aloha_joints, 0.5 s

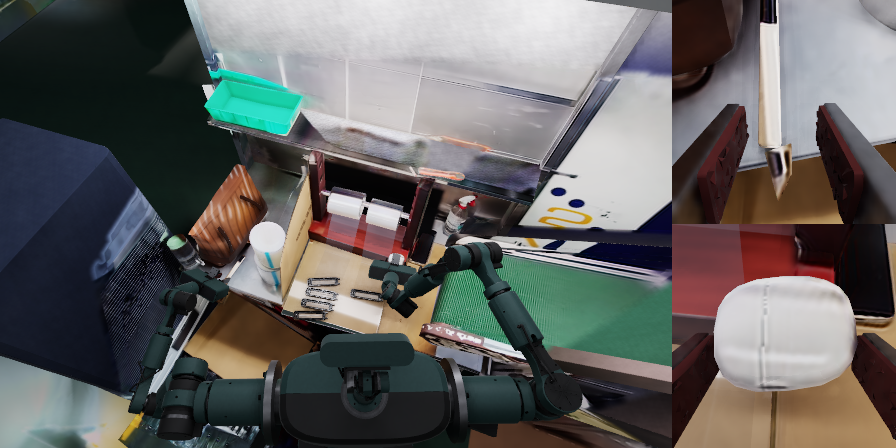R joints -1 108 111 82 52 -55 -30, 503 -153 93, 68 -21 -70, -27 -96 3, 56. L joints -82 -58 93 -114 -43 63 17, 477 482 49, 56 -32 -76, -50 -87 -1, 29. Camera -121 33 1369, 53 2 -85, -1 -100 -3
[-1.437, -1.015, 1.616, -1.996, -0.744, 1.095, 0.292, 0.34, -0.010, 1.890, 1.943, 1.431, 0.904, -0.958, -0.518, 0.65]

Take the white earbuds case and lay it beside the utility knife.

[-1.131, -0.921, 1.478, -2.314, -0.969, 1.166, 0.511, 0.82, 0.113, 1.938, 1.837, 1.702, 0.411, -0.853, -0.603, 0.17]
